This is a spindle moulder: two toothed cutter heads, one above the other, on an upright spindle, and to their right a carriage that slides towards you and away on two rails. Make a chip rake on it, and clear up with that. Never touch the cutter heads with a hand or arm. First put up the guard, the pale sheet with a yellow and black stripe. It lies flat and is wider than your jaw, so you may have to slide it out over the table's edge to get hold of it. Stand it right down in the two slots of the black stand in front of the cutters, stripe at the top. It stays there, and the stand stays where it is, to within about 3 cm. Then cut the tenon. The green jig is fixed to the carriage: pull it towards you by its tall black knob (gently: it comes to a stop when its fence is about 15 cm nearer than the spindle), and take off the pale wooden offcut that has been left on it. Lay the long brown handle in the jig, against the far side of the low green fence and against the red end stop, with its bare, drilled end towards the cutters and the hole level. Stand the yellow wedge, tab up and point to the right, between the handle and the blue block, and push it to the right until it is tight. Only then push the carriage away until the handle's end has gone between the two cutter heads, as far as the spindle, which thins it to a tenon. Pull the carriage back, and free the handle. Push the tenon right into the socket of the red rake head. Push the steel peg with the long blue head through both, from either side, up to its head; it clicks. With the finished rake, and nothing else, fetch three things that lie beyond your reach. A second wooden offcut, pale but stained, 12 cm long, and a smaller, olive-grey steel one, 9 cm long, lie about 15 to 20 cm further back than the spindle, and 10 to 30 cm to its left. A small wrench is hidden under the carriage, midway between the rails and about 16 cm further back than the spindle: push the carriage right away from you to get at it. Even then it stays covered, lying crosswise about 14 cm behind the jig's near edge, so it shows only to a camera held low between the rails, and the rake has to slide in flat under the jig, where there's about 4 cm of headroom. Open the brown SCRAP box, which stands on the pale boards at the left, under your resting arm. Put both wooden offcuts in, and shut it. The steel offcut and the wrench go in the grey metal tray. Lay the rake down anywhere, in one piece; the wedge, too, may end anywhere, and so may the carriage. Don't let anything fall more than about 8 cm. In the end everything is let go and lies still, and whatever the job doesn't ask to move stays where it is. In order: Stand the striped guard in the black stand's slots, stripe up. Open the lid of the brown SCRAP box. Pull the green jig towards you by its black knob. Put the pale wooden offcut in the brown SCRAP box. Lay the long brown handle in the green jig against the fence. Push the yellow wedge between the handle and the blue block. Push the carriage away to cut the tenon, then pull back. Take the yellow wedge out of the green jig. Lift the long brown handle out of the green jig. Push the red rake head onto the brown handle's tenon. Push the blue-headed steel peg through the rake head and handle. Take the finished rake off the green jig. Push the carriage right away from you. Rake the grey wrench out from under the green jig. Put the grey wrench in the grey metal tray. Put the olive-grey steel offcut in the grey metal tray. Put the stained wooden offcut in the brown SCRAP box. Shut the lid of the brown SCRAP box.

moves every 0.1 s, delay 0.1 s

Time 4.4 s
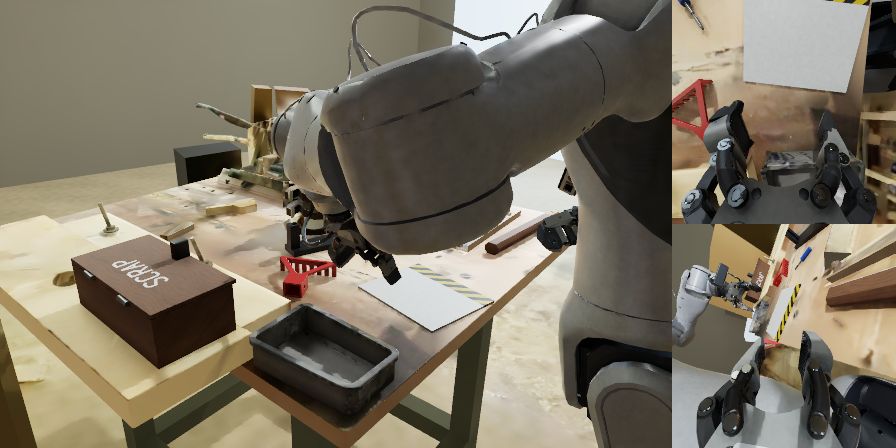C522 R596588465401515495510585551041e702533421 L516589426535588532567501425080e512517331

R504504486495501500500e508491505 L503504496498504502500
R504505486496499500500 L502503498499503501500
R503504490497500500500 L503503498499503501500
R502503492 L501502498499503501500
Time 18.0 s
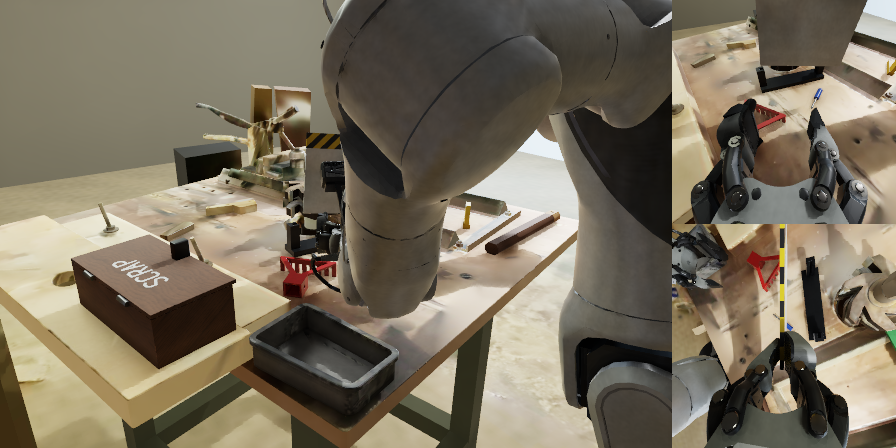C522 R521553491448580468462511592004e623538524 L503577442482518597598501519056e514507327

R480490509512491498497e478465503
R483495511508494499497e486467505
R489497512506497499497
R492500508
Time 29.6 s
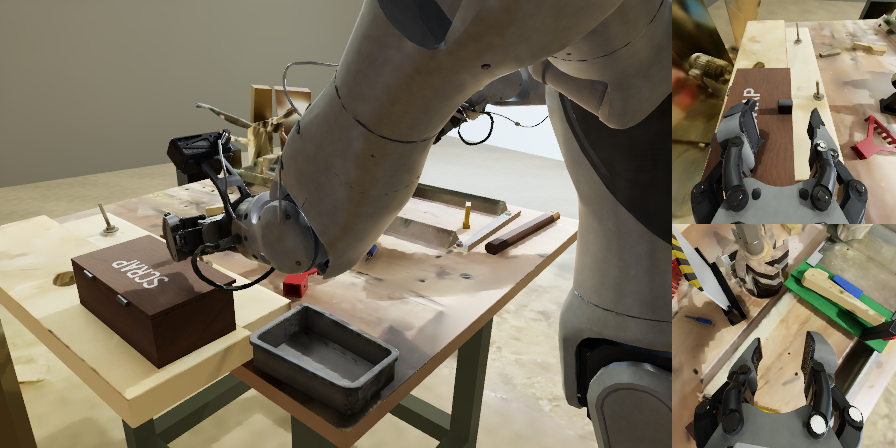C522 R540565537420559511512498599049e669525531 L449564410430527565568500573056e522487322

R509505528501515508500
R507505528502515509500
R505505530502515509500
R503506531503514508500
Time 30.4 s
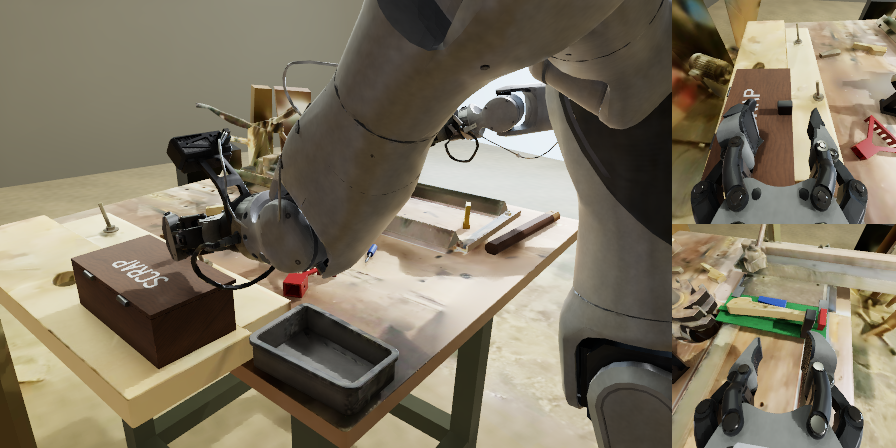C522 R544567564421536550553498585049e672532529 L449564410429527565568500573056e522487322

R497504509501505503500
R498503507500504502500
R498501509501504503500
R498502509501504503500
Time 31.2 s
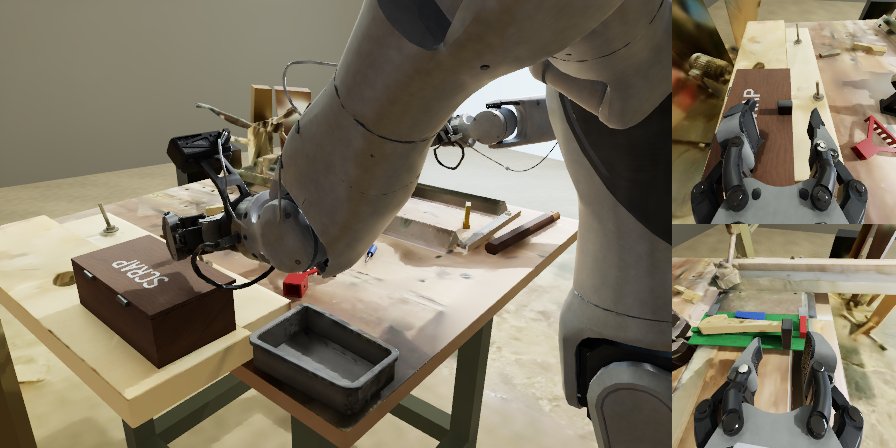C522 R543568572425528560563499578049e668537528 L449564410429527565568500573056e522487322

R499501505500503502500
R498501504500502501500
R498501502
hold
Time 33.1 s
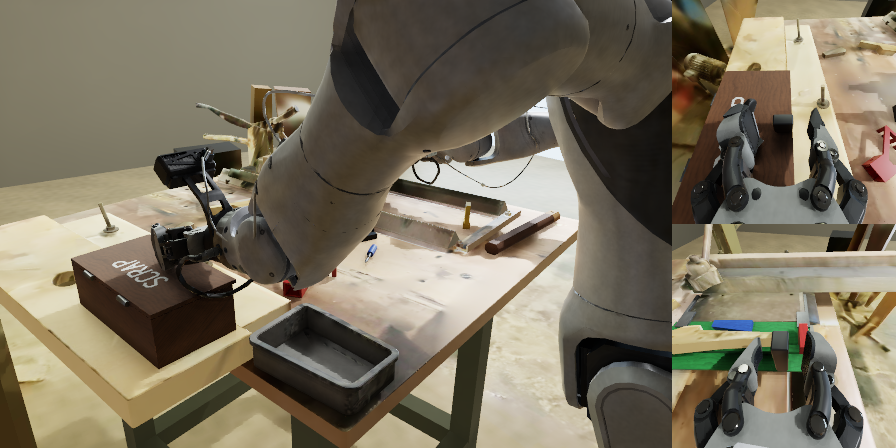C522 R533579582427526563566500575037e655544526 L442570417429527566568500573043e516499325

R499500499500500500464 L500501499500500499470
R500500500500500500481 L500502499500500499489
R500500500500500500481 L501502499500500500489
R501500500500500500481 L501502499500500500489
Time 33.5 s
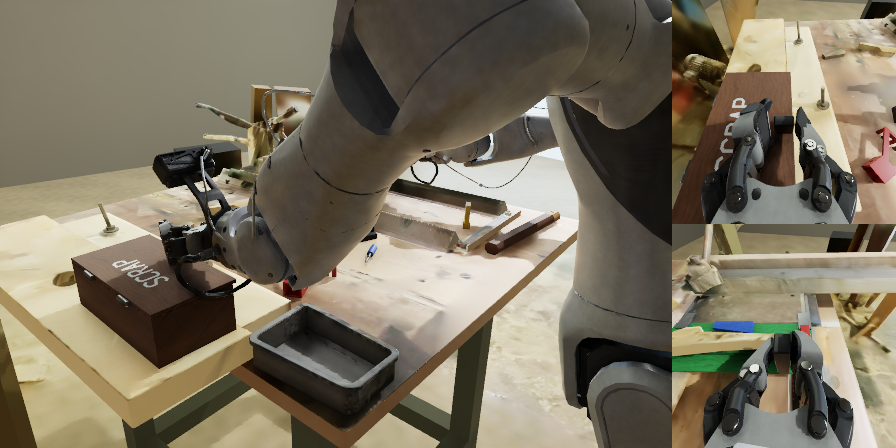C522 R533579581427526563565500576020e655544526 L442570417429526566568500573025e516498325

R507500495 L499495498505500494490
R514500489 L497487496511500489490
R522501482 L495483494513500488490
R526501478 L495484493513500488490
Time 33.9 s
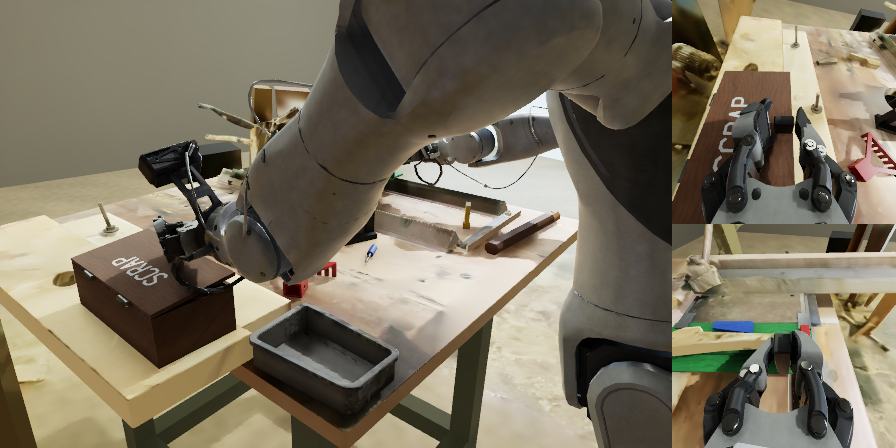C522 R537579577427526564566500575020e659544526 L441566416433526569567482572025e518496324

R528501476 L494484492512500488490
R529501476e530499493 L493485491512499488490
R529501475e530499492 L492486490513499488490
R530501475 L492487490513500489490
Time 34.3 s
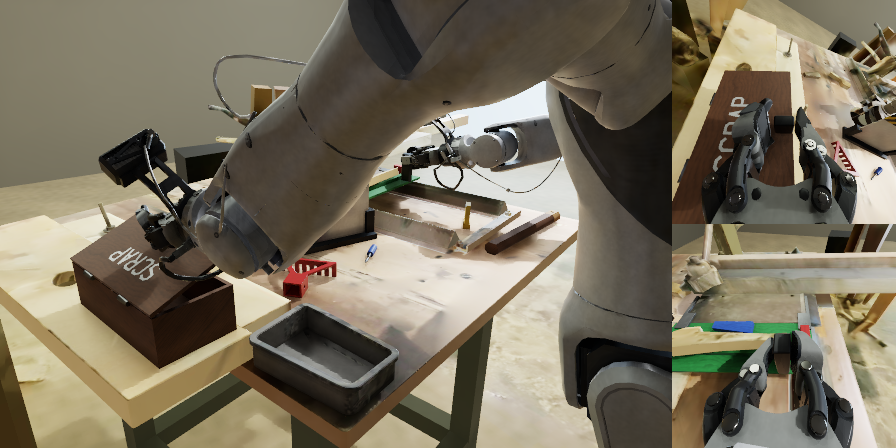C522 R548579568427525564566500575020e670542524 L438559413437524574561456566025e520492323

R530501475 L491488489513500489490
R529501475 L490489488513500488490
R528501476 L490490488513500488490
R528501476 L490491487512500488490
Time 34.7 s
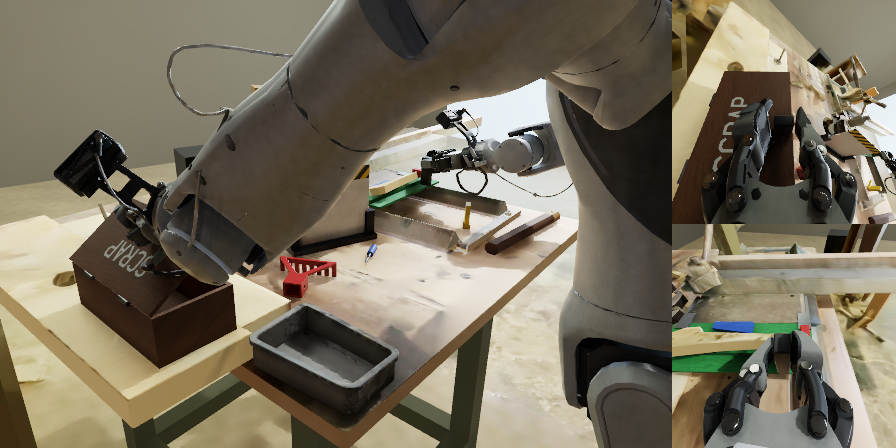C522 R559579559427525564566500575020e680539522 L435554409442520579552434554025e520491323

R525501479 L489493487512499488490
R521501482 L489494486513499488490
R516501486 L488495486513500488490
R514501488e512496494 L488496486513500488490
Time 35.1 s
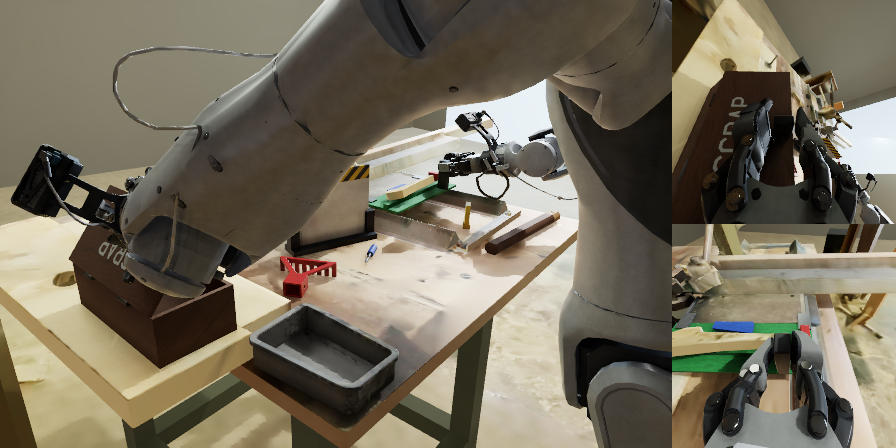C522 R567579552427525563566500576020e686535520 L430551404445514582538416540025e520493323

R511501490e510498494 L488498486512500488490
R510501492 L488499486512500488490
R509501492 L488500486513500488490
R509501492 L488501486513500488490
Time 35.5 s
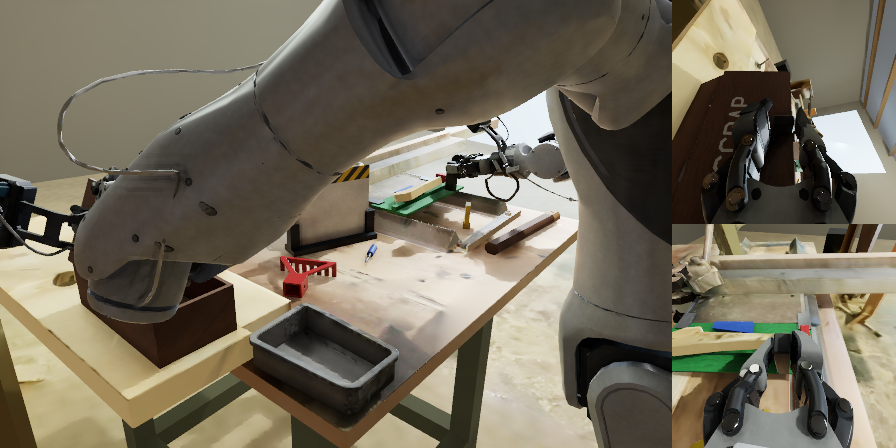C522 R570579549427525563565500576020e689534519 L425549398447508584522405522025e518497324

R509501492 L488503486513500488490
R509501492 L488504486513500488490
R506501495 L493504492507500493490
R503501497 L494505493506500494490
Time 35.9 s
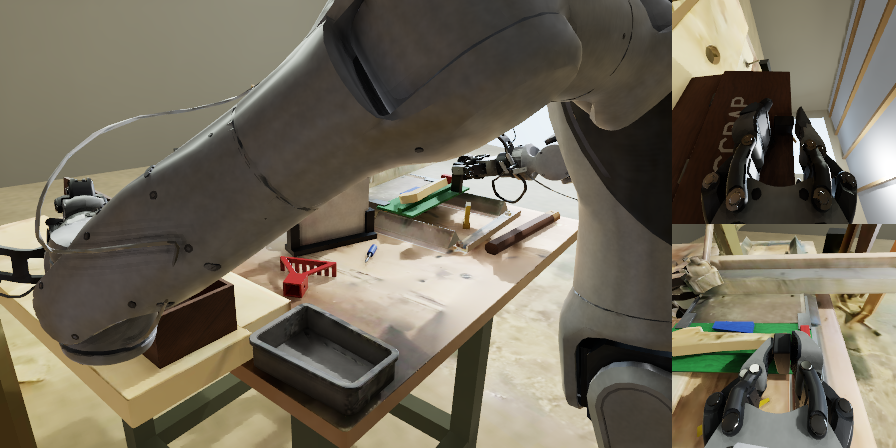C522 R573579546427525563565500576020e691532518 L421549394448501585507400506025e515502326

R501501499 L493505492508500492490
L493505492507499493490
R501501499 L497505495503500496490
R501501499 L497505496503500496490
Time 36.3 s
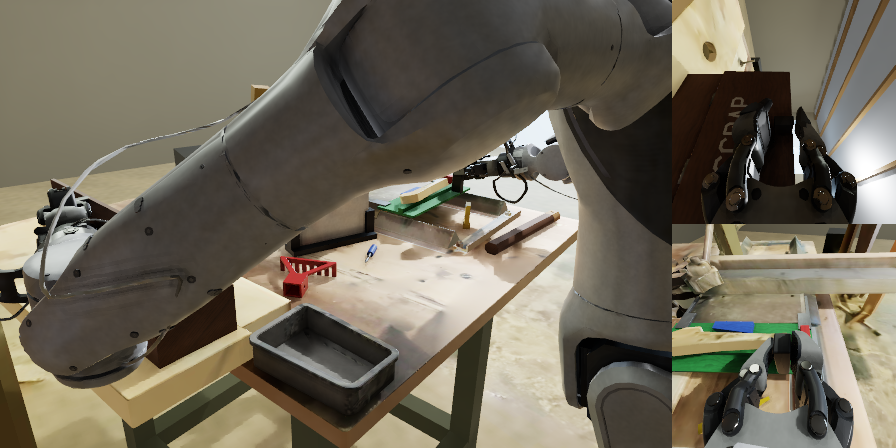C522 R573579546427525563565500576020e691532518 L418550391448498585499400497025e514505327

R501501499 L497505496504500495490
R501501499 L497505495504500495490
L497505496504500496490
L497505496504500496490
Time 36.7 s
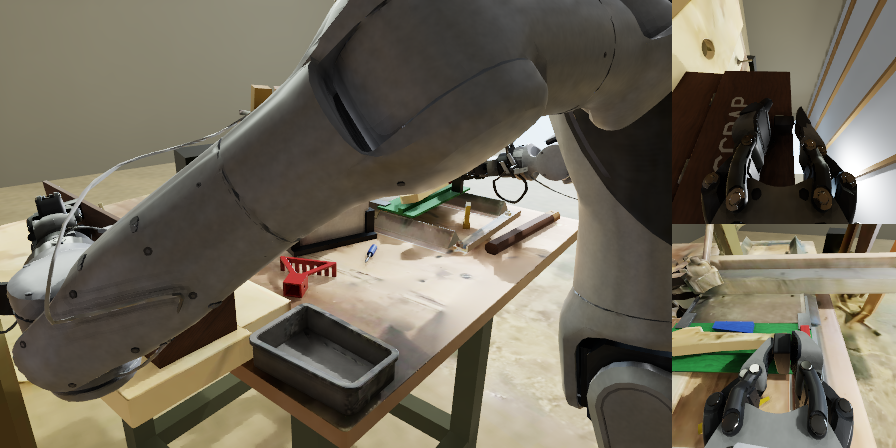C522 R573579546427525563565500576020e691532518 L417551389448496585493401490025e513507328

L497505496504500496490
L499504498502500497490
L500503499
L501503500500500499526
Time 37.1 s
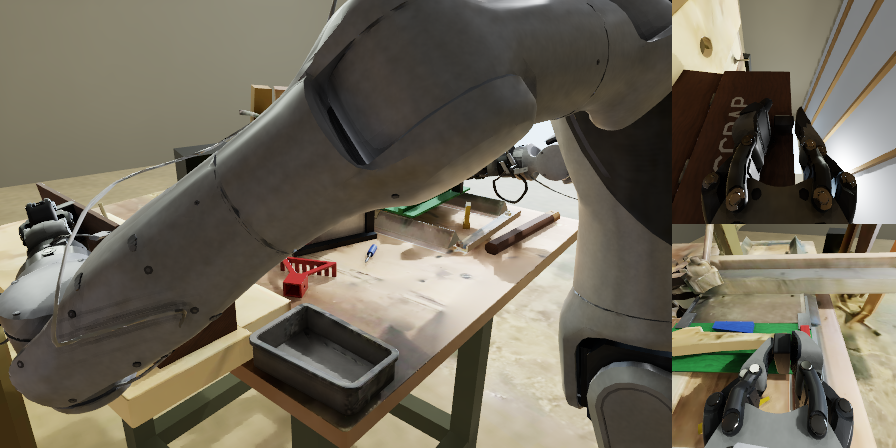C522 R573579546427525563565500576020e691532518 L416551388448494585489401487025e512509329

L501503500500500499526
L501503500500500500519
L500502499
L500502499
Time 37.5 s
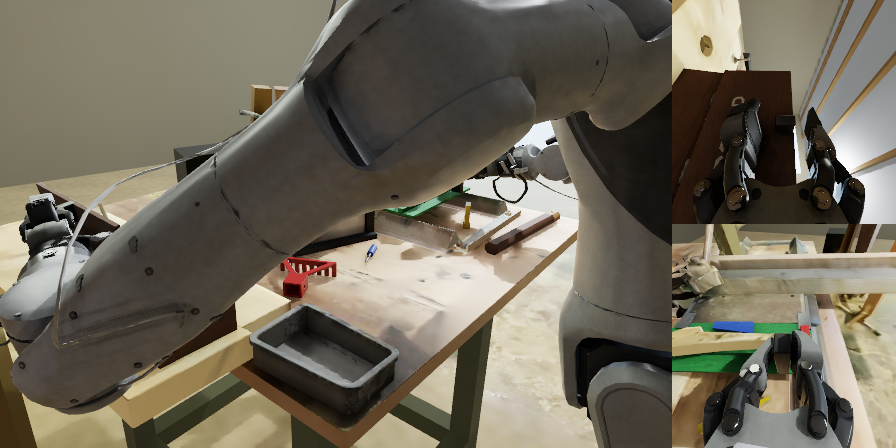C522 R573579546427525563565500576020e691532518 L416552389448494585489402487049e512509329

L500501498
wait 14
R501501499500500500536 L508499488499500500500
R501501499500500500536 L516498475497501501500
R501501499499500500529 L516499474497501501500
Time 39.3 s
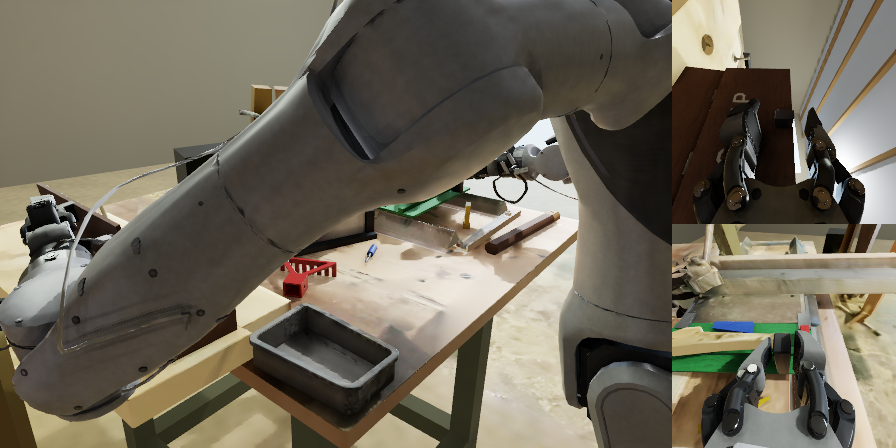C522 R573579546427525563565500576045e691532518 L419551383448495585490401488049e514506328

R501500499500500500510 L511490486492503504500
L508481494487505507500
R511495490 L504472495488505508500
R522492480499499499500 L503475497490504507500
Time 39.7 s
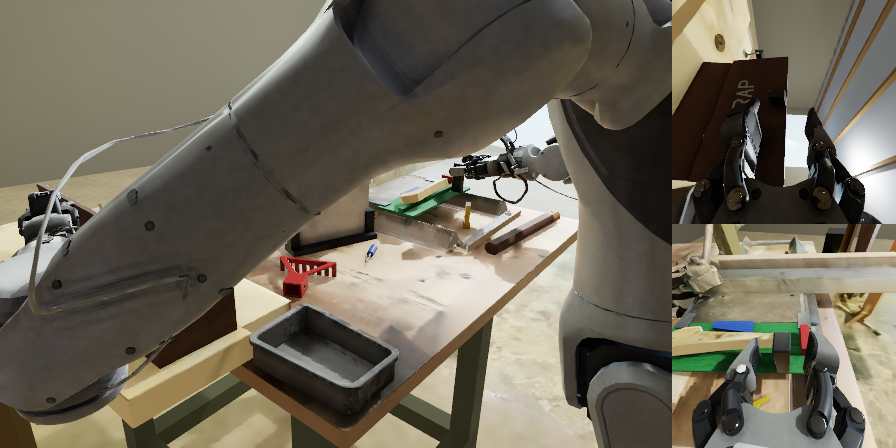C522 R575578545427524564566500575054e692529518 L423546379453505588497400504049e517498325

R526493477 L503479499491504507500
R523495482499494496508 L505477500489505508500
R519498485498489493508 L507474501487506509500
R517500492499487490505 L511475505488508511500
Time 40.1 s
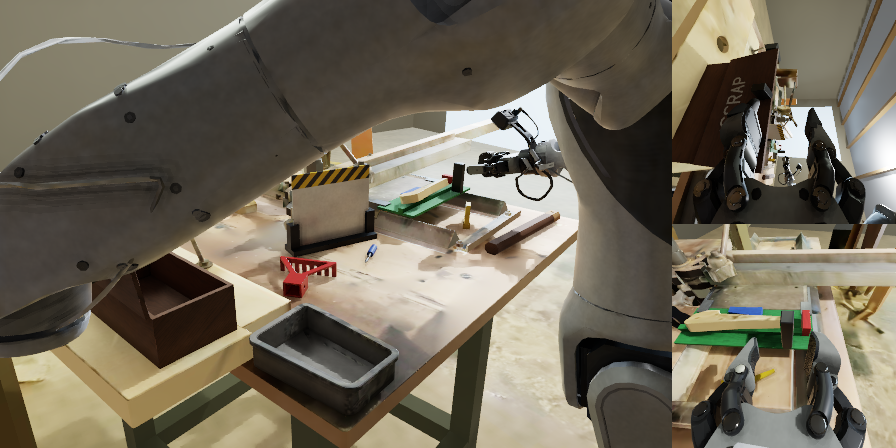C522 R583576537423530556559500581060e697516517 L426538378459516590509403521049e521491323

R514502495499485489500 L515480509489509511500
R512500497499485490500 L520488516490510511522
R512499498499485490500 L524492520490511511522
R512499498499486491500 L527498524491511510514
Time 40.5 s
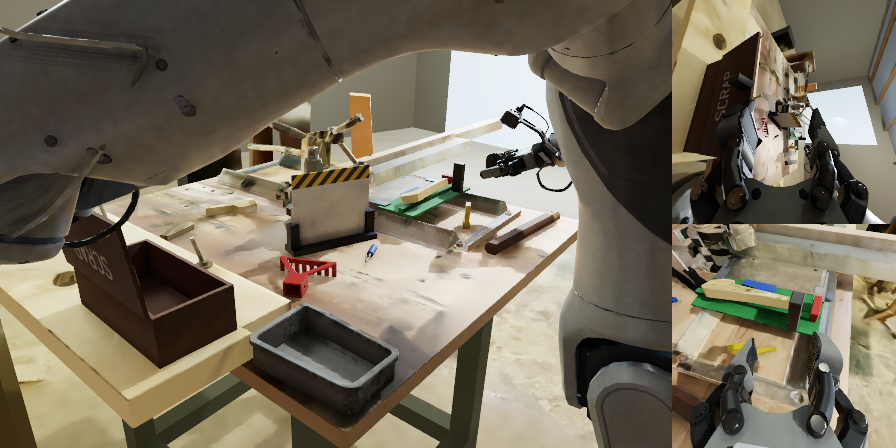C522 R587577533417543536538497592061e699499516 L434532383469524592529410533069e524484322

R512499501500487491500 L528500525492511510500
R508500502501491493500 L520501518495508506500
R507499501500491494500 L520500518495508506500
R508500497498488493500 L524501521493509509500
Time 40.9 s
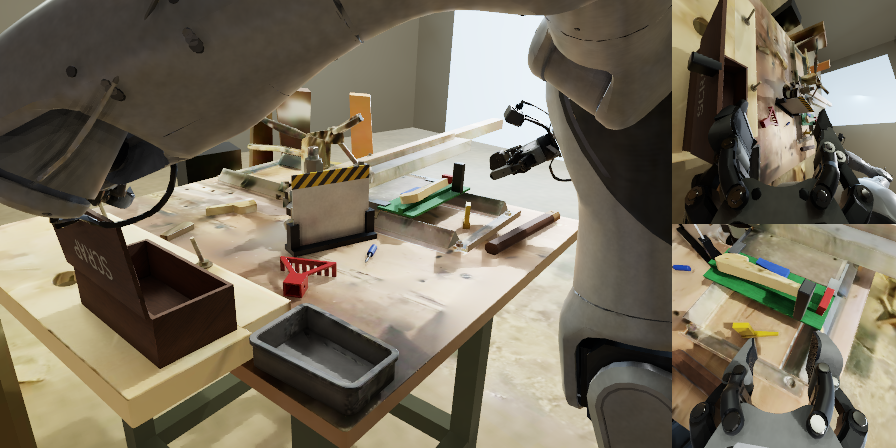C522 R591578531417553520522496598061e698488513 L443533391478531593543418537072e527480321

R508499502500492494500e495482497 L520500518495508507500
R508500501501491494500e494484498 L520500518495508507500e507501495
R509503495499488492500 L524501522494510509500e509502493
R508502500500492493500 L520497519496508507500
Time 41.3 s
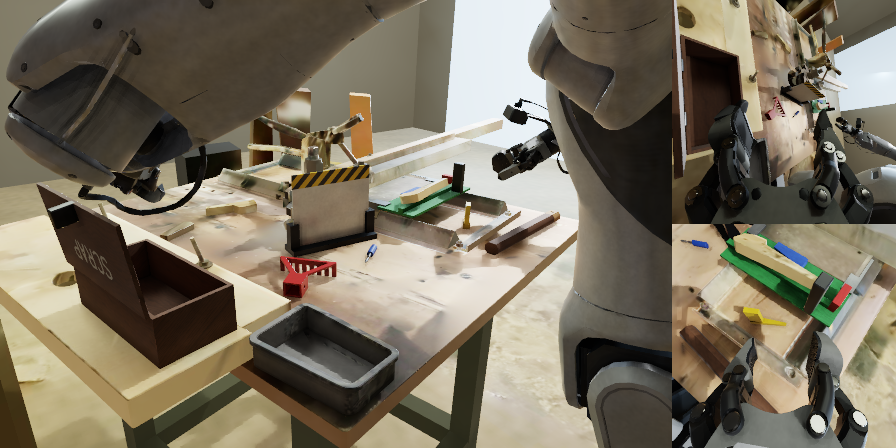C522 R594578529421561507506496600061e697483512 L452534399486537592558428538072e530478321

R507501500501492494500 L519499519496507506500
R509503496500489493500 L523502523495509508500
R508502498500490494500 L522501522497509507500
R508502498501491494500 L520501522498508506500e502508495
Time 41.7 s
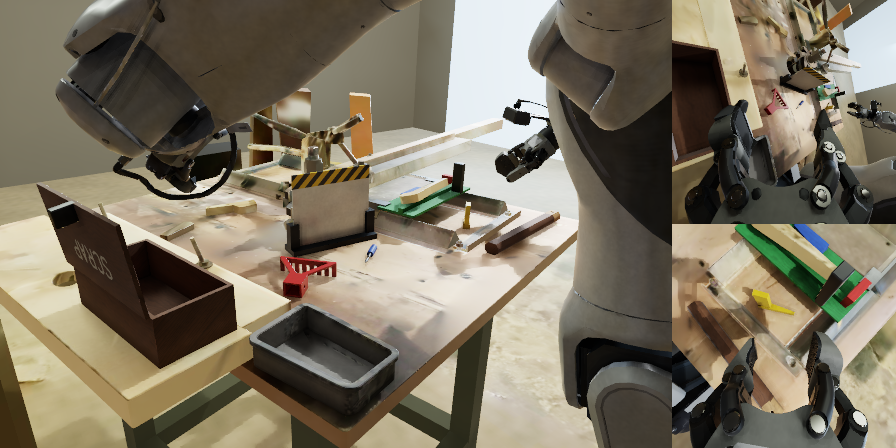C522 R597579528426567496492497600061e696480512 L461535407493542591568436535072e531478320

R509503497501491493500 L522504525497509506500e500511495
R509503497501491493500 L525504530498510507500
R508503497502491493500 L525504529499510507500
R508504496502490493500 L525504529499510506500
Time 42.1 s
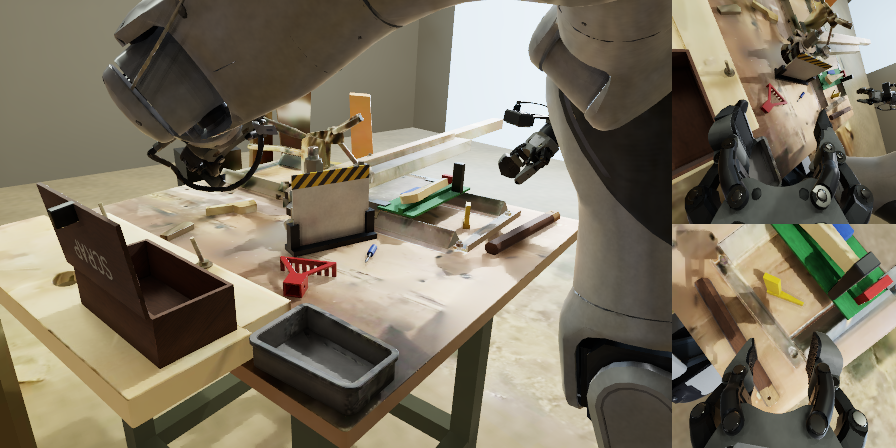C522 R600580526434574488478497598061e694478512 L470538417500546589578444528072e530481319

R509504495502490494500 L525505529498510506500
R506502498501495496500 L516502520499507504500
R506503497501495495500 L516502520500507504500
R508504495502492494500 L520505524499508505500
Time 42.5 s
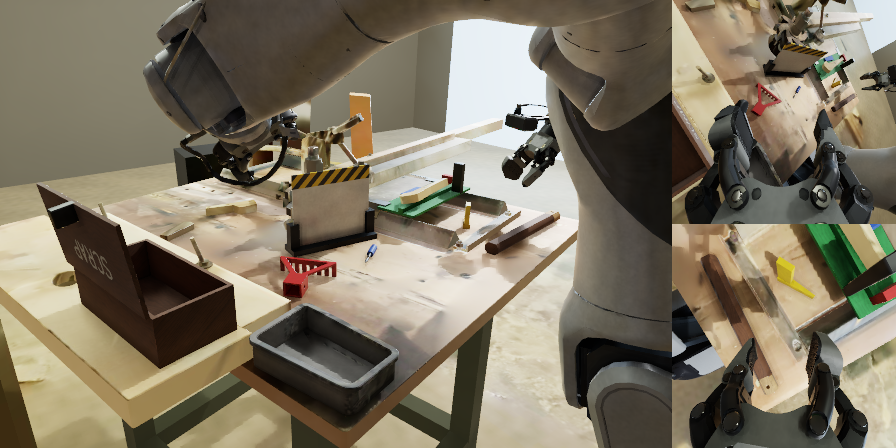C522 R603581524442579482468497595061e693478512 L477541425507549587584451521072e528484320

R509504494503490494500 L526505529499510506500
R506503497502494496500 L516502519499507504500
R506503497502494496500 L516501520499507504500
R509505494502492494500 L520504525499508506500
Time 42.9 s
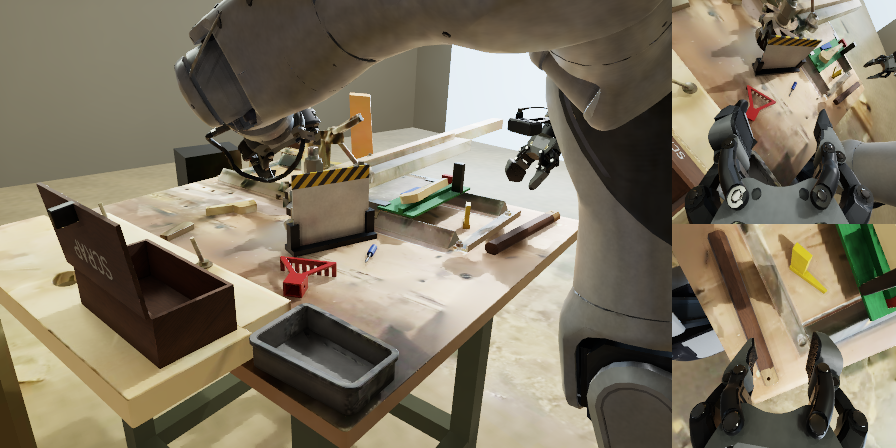C522 R606583522449584479457497590061e692477513 L485543434513552585589457513072e524488321

R510505493503491493500 L527505529499510506500
R506503495502494496500 L517502519500507504500
R506503494502493496500e500503502 L516501520500507504500
R509505493502491494500e499503503 L520504524498508506500
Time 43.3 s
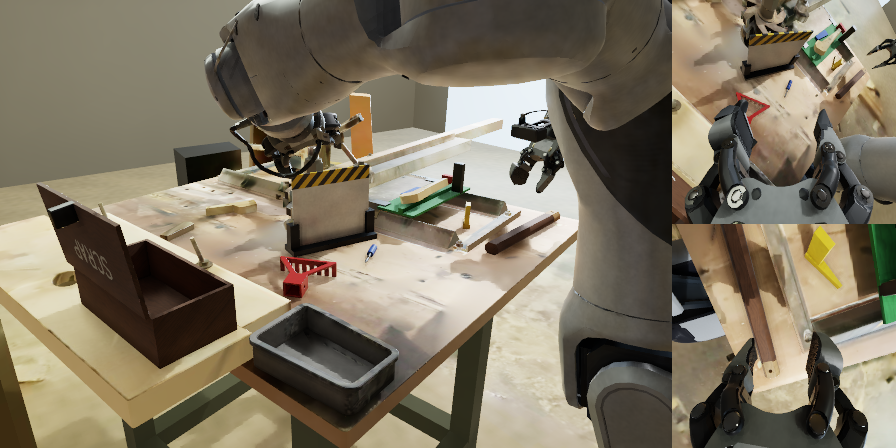C522 R609585520459588478448497585061e691477514 L492546442518555582593463504072e519494324

R507504491502490494500 L526504529499510506500
R505503493502494496500 L517501520500507504500
R505503493502494496500 L517501520500507504500
R509505493502491494500 L520504524499508506500
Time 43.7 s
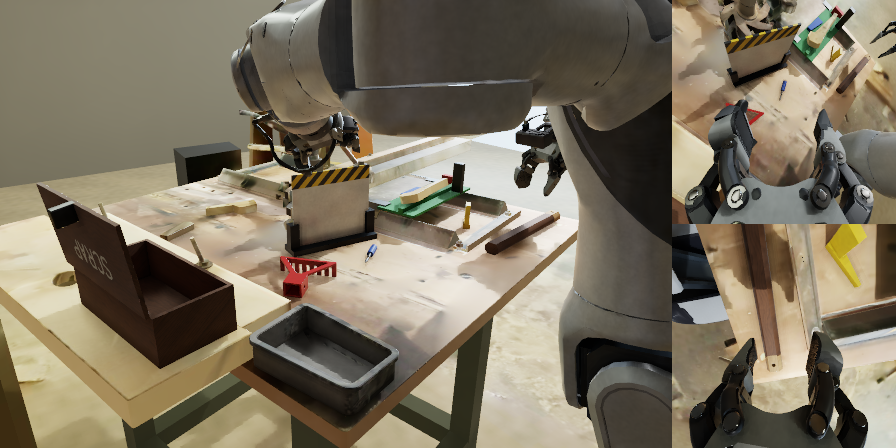C522 R612586518467592477439498579061e690477515 L500548451523559578595470495072e513502329

R510505492502490493500 L526504529499510505500
R506503494502494496500 L517500519500507503500
R502501496 L516500520500507504500
R501501498 L519504524498508506500
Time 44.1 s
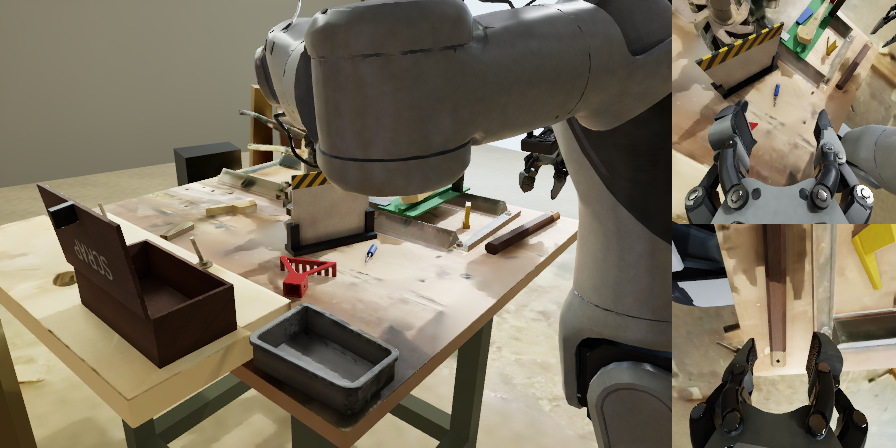C522 R614587516475594477432500573061e689477516 L508551459527563573596476485072e507512336

L526503530499510506500
L516501520500506504500
L516501519500506503500
Re495494501 L519505524499508505500
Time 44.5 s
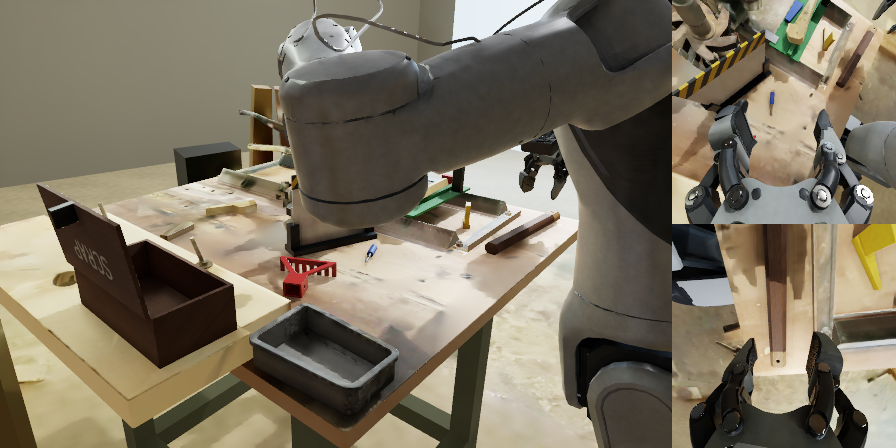C522 R614588516475594477432500573061e689477516 L516553468530566569595482475072e503521347

Re494494500 L525505529499510506500e491526541
L516502519499506504500e496518528
L516501520500506503500
L517505525499507505500
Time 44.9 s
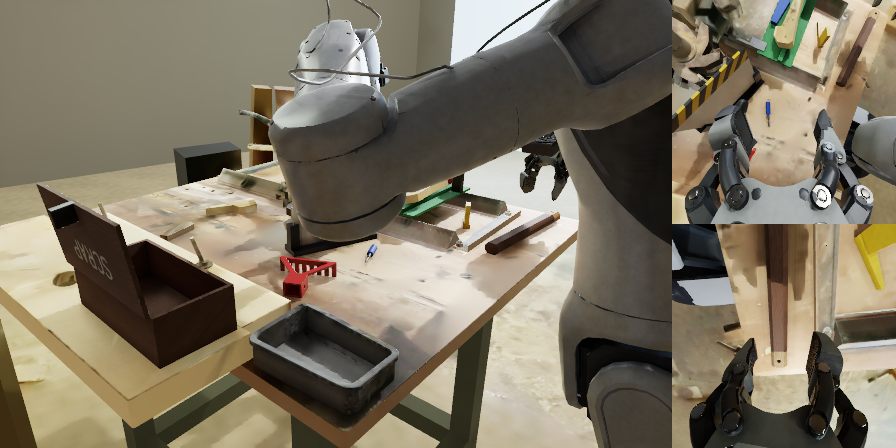C522 R614588516475594477432500573061e688476516 L523556476532570564593488466072e500527360

L523506530499509505500
L515503520499506503500
L513503521499505502500
L514506527499506504500
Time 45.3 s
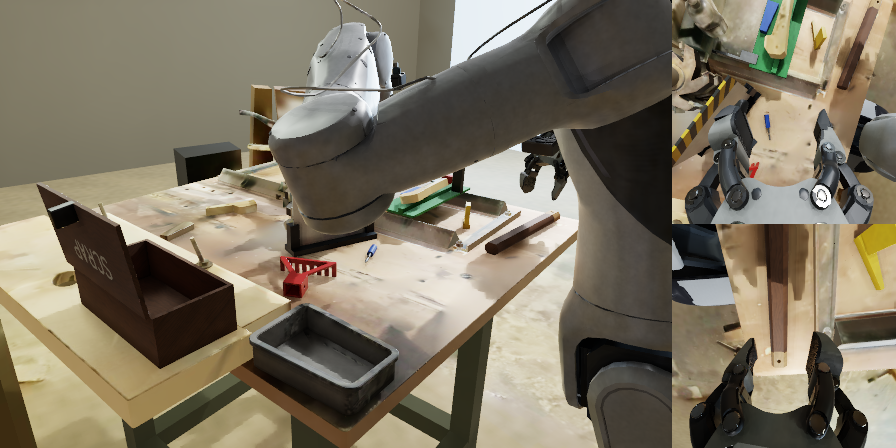C522 R614588516475594477432500573061e687476516 L530558486535573559590492457072e499531373

L520507531499508504500
Re495495500 L513503520499505503500
Re495495500 L511504521499505502500
L512507528499506503500
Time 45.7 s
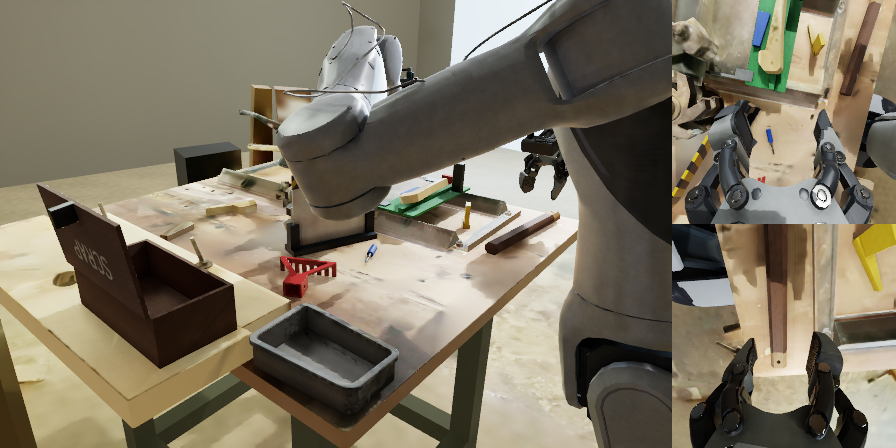C522 R614588516475594477432500573061e687475516 L535561495536576554586495450072e501532386

L516509532499506503500
L510504521500504502500
L509505521499504502500
L511507529499505503500
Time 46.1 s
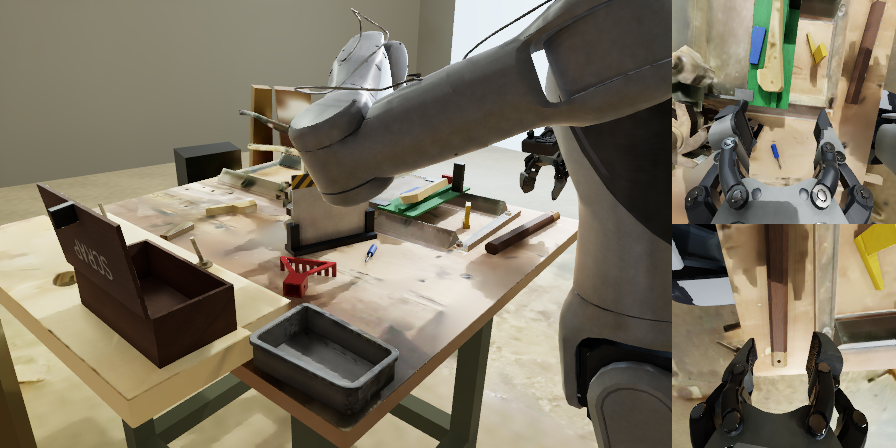C522 R614588516475594477432500573061e686474516 L540565505537578550583497444072e503532398

L515508532499506503500
L509505522499504502500
L507504518499503502500
L507504518500503502500
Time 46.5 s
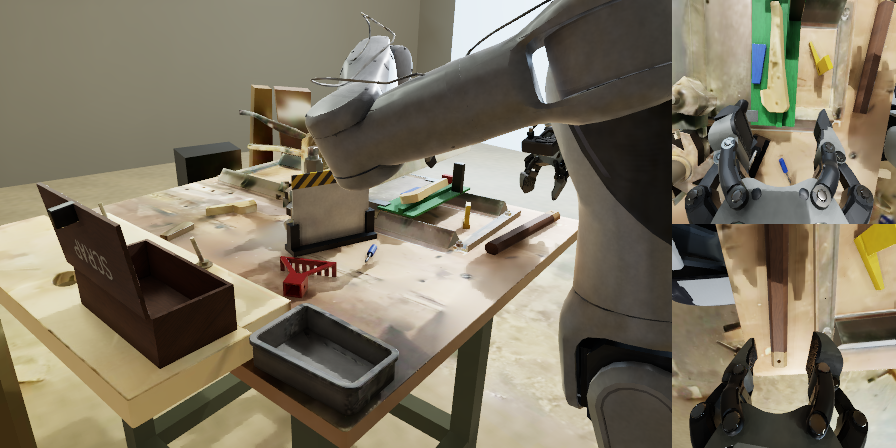C522 R614588516475594477432500573061e686474516 L544568515538580546579498438072e508531409

L508503517500503501500
L505502514
Re496496500 L504501511500501501500
Re495496500 L504501509500502501500
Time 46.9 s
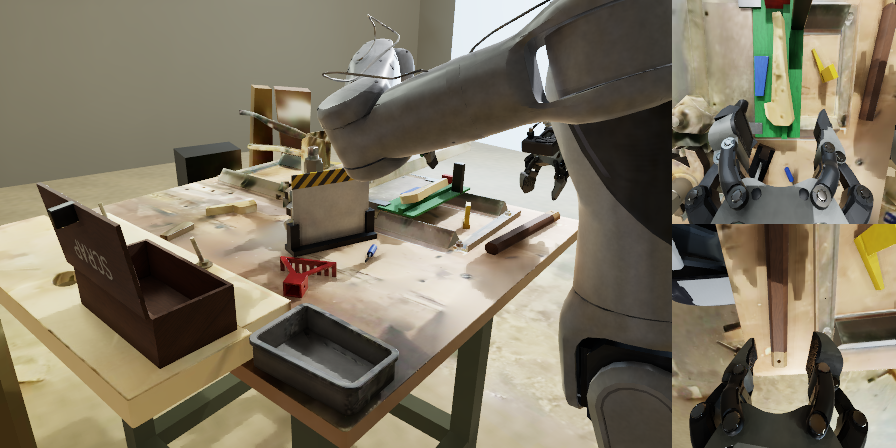C522 R614588516475594477432500573061e686474516 L547570520538581544577499436072e511530415

L504500508
L502500507500501501500
L503500507e502493507
L503500507
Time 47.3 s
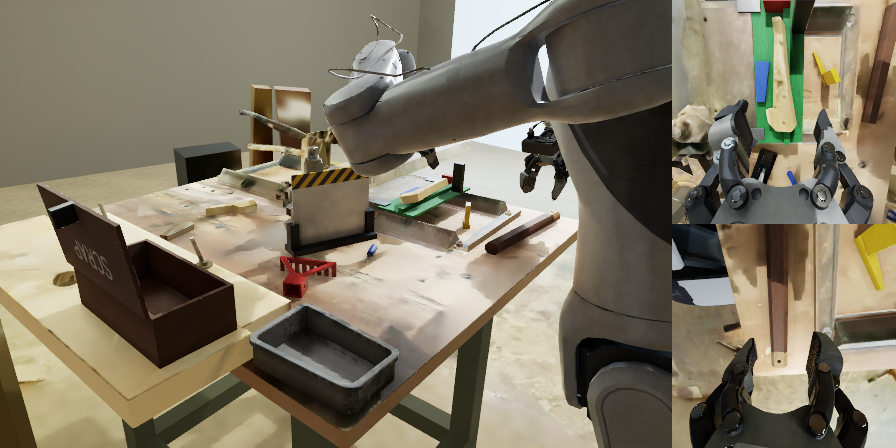C522 R614588516475594477432500573061e685473516 L548571523539581543576499434072e512529418

L502500506500501501500
L502499504
L501498503
L500498502
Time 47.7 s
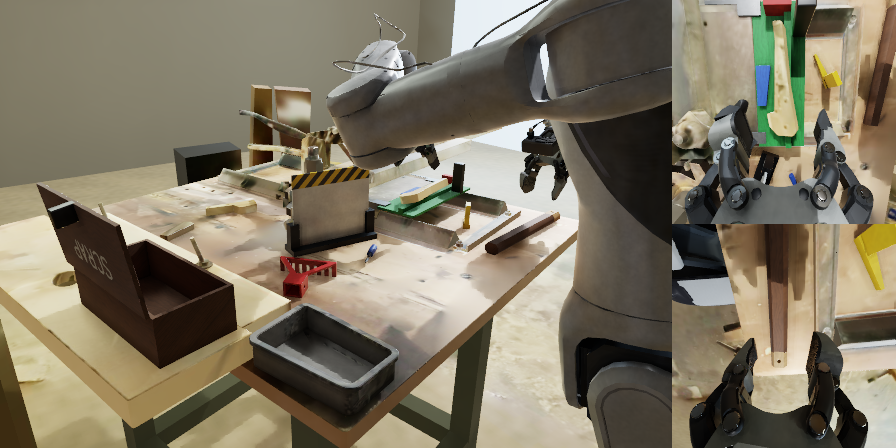C522 R614588516475594477432500573061e685473516 L548571524539582543575499434072e513527419

L500498501
L501498501
L501498501
L501498501
L501498501
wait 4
R502512498 L506511509500499500494
R504524497 L511523517500498501494
